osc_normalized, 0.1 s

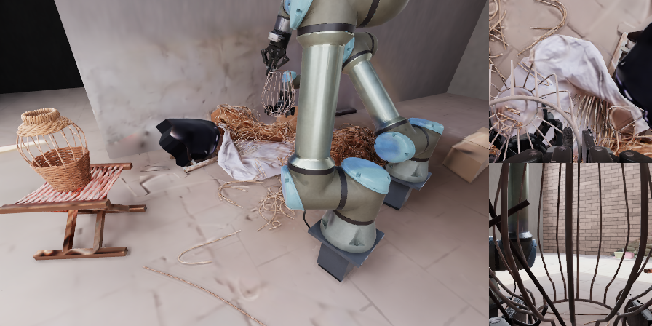R 529 -12 329, -48 88 1, 88 48 -1, 87. L 579 1 510, 27 11 -96, 89 35 29, 11. Camera -160 794 670, 65 -57 -50, -66 -75 0

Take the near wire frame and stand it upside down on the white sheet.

[0.010, -0.022, 0.000, 0.000, 0.000, 0.000, -1.00, 0.000, -0.002, -0.001, 0.000, 0.000, 0.000, 0.99]
